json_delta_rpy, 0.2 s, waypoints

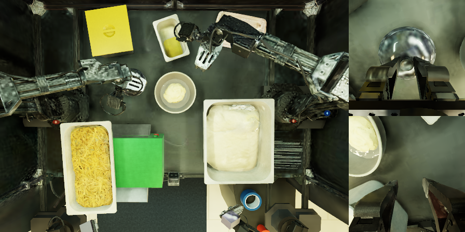R 170 -112 149, -20 8 -98, 86 -46 -21, 38. L 105 178 69, 0 3 -100, -33 -94 -3, 22. Camera 0 -1 871, -5 0 -100, 0 -100 0

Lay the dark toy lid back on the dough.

{"right": {"position": {"x": 0.0, "y": 0.1, "z": -0.1}}, "left": {"position": {"x": 3.0, "y": -6.0, "z": 6.7}, "rotation": {"roll": -1.5, "pitch": -0.6, "yaw": -0.1}, "grip": 0.00}}
